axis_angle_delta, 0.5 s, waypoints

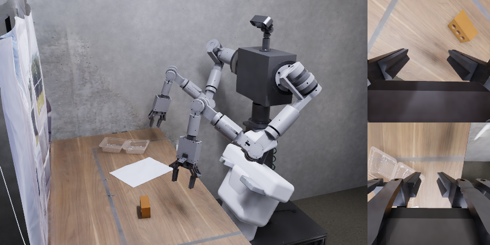R 476 -357 140, 23 -26 -94, -97 -5 -23, 34. L 562 397 142, 22 8 -97, 56 -82 6, 74. Camera 1020 1681 923, -32 -88 -34, -94 34 0

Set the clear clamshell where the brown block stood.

right position: 5.5 10.9 -3.7; rotation: -0.20 -0.39 -0.90 34.9; gripper: 3.6
left position: 13.6 -7.2 -2.6; rotation: -0.03 -0.41 0.91 28.4
